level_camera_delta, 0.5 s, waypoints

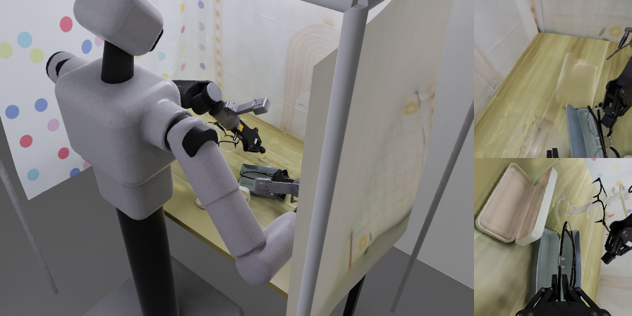R 105 972 1031, -48 52 70, 12 -76 64, 6. L 82 934 1141, 66 75 -2, -26 20 -94, 0. Camera 1060, 0 65 76, 100 0 0

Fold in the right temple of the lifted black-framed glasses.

R502510504500496500494 L504506498500500500500
